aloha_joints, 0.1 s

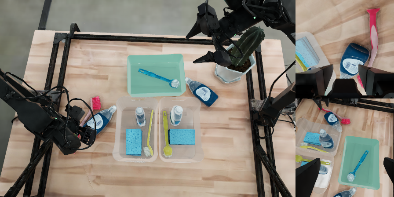R joints -30 98 123 -82 -28 -36, 120 -100 364, -16 66 -73, 97 24 0, 79. L joints -38 68 45 -57 -15 -106, -101 262 104, 8 -33 -94, 37 89 -28, 49. Camera -221 19 939, 30 1 -95, 5 -100 0
[-0.668, 1.192, 0.789, -0.989, -0.259, -1.852, 0.62, -0.525, 1.705, 2.140, -1.433, -0.491, -0.620, 0.99]

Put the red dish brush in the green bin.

[-0.713, 1.128, 0.734, -1.059, -0.069, -2.054, 0.61, -0.525, 1.705, 2.140, -1.433, -0.491, -0.620, 0.99]
